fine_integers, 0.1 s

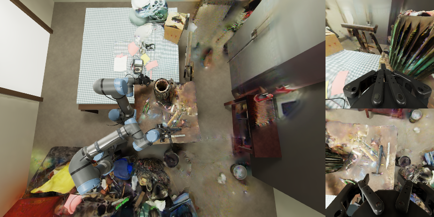R 501 207 310, 21 12 -97, 48 -88 0, 87. L 189 687 89, 72 50 -49, 57 -82 0, 1. Camera 480 245 1391, -5 14 -99, 94 35 0
50150,20739,30959,-29629,-7642,-3540,8735,18945,68717,8896,-23650,-7391,-13829,56

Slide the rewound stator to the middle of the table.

49826,22289,30651,-29564,-7849,-3419,8739,19411,69246,8789,-23437,-7112,-14336,0
